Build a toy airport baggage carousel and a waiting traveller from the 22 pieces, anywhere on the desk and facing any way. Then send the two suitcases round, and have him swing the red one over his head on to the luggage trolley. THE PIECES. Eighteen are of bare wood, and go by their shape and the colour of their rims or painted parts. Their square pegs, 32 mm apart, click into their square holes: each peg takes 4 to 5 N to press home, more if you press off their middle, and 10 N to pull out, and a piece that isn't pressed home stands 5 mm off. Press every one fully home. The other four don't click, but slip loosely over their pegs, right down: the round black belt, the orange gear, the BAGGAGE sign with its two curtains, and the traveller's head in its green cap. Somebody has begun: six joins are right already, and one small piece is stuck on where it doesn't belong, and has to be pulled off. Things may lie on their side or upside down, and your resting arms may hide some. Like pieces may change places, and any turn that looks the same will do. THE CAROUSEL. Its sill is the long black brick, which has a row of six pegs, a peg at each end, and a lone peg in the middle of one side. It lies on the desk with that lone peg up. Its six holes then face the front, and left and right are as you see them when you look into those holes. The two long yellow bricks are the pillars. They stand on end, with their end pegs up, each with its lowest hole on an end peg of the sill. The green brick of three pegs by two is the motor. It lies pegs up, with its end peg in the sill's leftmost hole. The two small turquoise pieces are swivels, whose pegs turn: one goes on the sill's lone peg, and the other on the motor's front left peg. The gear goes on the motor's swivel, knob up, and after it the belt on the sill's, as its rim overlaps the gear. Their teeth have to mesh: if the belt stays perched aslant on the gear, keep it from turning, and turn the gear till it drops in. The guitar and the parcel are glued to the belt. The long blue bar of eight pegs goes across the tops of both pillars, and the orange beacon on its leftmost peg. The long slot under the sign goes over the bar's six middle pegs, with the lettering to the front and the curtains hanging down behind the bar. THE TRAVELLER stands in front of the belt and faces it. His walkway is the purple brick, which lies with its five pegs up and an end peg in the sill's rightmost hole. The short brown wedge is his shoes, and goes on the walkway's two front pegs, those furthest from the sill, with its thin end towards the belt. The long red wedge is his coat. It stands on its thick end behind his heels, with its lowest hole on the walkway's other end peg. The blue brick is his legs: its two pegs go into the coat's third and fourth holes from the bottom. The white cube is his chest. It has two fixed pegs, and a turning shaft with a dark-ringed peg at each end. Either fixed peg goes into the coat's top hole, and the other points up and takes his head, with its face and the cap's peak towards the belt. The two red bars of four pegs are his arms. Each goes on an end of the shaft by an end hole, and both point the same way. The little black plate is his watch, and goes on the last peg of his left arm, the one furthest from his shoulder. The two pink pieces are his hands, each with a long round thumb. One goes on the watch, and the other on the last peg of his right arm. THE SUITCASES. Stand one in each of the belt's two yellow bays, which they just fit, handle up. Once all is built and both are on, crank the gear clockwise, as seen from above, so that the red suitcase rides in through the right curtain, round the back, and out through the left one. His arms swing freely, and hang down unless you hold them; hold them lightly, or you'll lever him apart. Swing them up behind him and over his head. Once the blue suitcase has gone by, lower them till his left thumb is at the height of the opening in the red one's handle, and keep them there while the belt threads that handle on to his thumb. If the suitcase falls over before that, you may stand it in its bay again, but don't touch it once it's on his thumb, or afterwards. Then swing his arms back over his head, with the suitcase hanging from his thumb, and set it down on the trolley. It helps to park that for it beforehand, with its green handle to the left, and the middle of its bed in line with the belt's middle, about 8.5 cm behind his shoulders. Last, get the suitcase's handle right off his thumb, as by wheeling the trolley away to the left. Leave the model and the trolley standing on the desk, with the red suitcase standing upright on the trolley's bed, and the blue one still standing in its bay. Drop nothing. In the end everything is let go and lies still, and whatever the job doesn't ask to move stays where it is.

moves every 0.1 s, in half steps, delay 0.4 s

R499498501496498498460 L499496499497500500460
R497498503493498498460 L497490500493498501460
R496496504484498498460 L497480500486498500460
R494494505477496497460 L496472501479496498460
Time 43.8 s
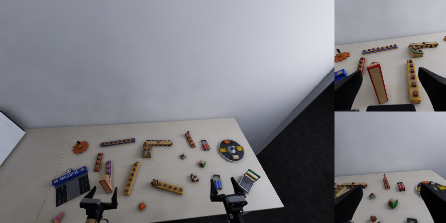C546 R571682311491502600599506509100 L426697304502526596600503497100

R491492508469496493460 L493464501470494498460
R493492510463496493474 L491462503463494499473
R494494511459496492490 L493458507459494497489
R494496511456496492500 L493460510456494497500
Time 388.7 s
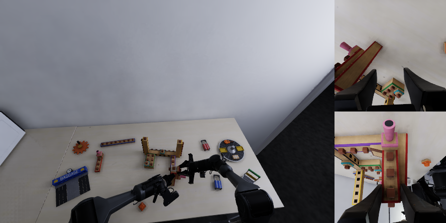C546 R521707330422562508490499401031 L498712312511596525421523443048

L466526491469452488500
L468524498471452486500
L467524503474452486500
L467524509475452485500
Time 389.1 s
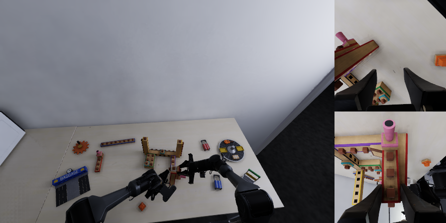C546 R521707330422562508490499401031 L494712311516598515438521425048

L466524513476450484500
L466524516476450484500
L463524522478450485500
L460524524479448484500
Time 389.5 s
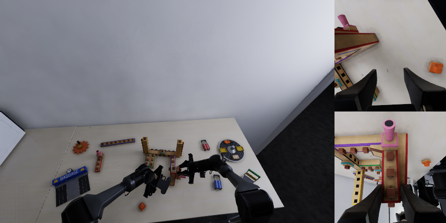C546 R521707330422562508490499401031 L490712314522597510458519411048

L455524528481448485500
L452524528482448484500
L448526530483448485500
L447526531483448485500
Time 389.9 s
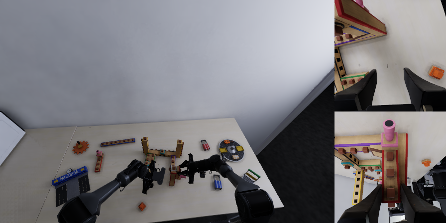C546 R521707330422562508489499401031 L485713320528595511483516403048

L440528532485446487500
L437528532486446485500
L431532532486446485500
L430530530488446487500
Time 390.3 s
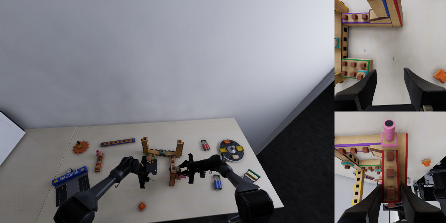C546 R521707330422562508489499401031 L477713328533593516509513401048

L424532527488448487500
L421534525488448487500
L444532511488462490500
L445534508489462491500
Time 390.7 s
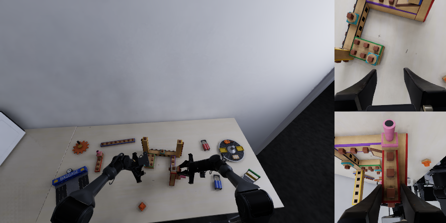C546 R521707330422562508489499401031 L466714337534591524535512407048

L436536508488458490500
L448536503488464490500
L439538502488460490500
L433540502489456488500
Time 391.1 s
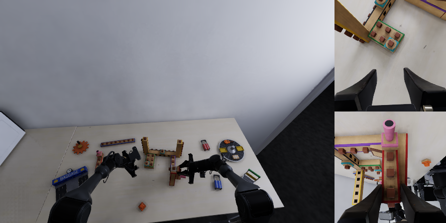C546 R521707330422562508489499401031 L455714342532589532553511416048

L445538497488462490500
L438538495489460488500
L432540495489458488500
L442540491489464488500
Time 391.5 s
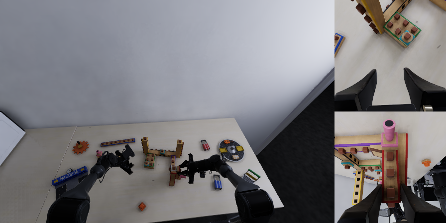C546 R521707330422562508489499401031 L445715346528588538568510427048

L438540490489462488500
L431540488490458487500
L442538486490462487500
L438540484490460487500
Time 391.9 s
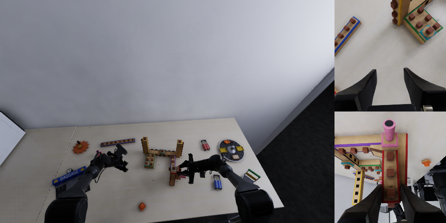C546 R521707330422562508489499401031 L434717348522587543580509441048

L433542481490458487500
L443540480490464487500
L438540476490460487500
L433542473490458487500
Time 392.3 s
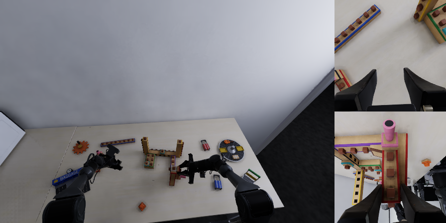C546 R521707330422562508489499401031 L423718349517586548589507455048

L444542473490462487500
L440542469493460487500
L435542466493458487500
L444542467493464487500
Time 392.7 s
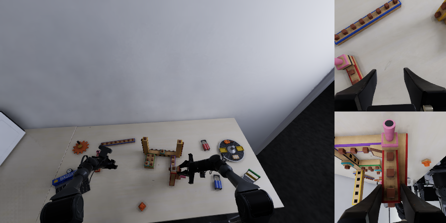C546 R521707330422562508489499401031 L411719349510586551596506472048

L450540467493466487500
L459540465493468487500
L463540466493470487500
L474540470492476488500
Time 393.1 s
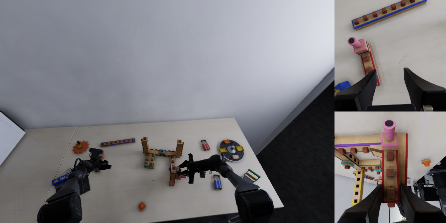C546 R521707330422562508489499401031 L400721347502585553599505490048

L484544474492480488500
L489546477492482488500
L491546479492484488500
L492544480492484488500
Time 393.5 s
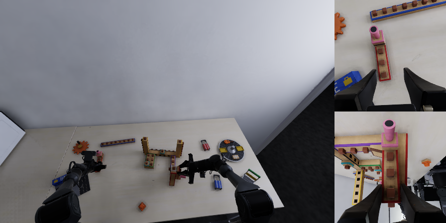C546 R521707330422562508489499401031 L392722345496584553600504502048

L498542480493486490500
L503542483493490490500
L509544486493492490500
L510546488492494488500
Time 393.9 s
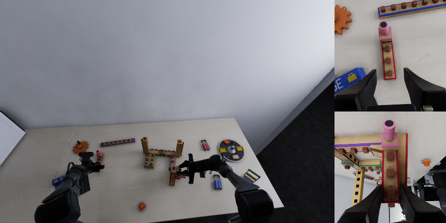C546 R521707330422562508489499401031 L389724344494585553600503507048

L512542486492492488500
L510536485493492490500
L509532483493492490500
L509532483493494490500
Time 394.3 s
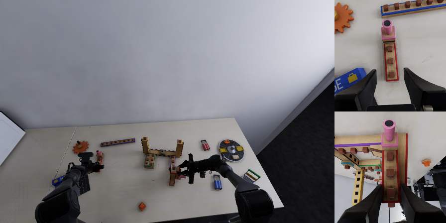C546 R521707330422562508489499401031 L388726345493584553600503509048

L510532482493494490500
L510532482493494490500
L512530481492492488500
L512530481492492488500
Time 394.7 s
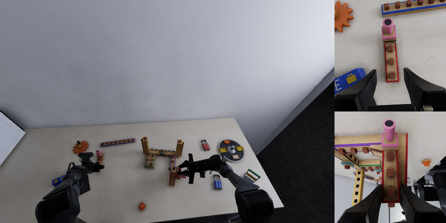C546 R521707330422562508489499401031 L388727345493584553600503509048

L512532481492492488500
L511532479492494491500
L511532479492494491500
L511532479492494491500
